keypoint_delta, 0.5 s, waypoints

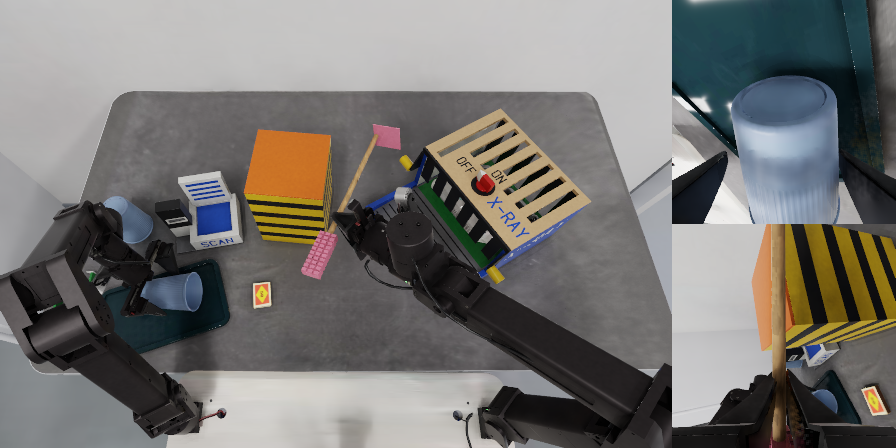R 0 633 312, -69 36 63, 30 93 -20, 9. L -356 845 242, 39 89 -24, 11 21 97, 88. Camera 893, 0 90 43, 100 0 0

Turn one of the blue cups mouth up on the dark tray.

R500500500503509498497491502 L572488498364521510381517501
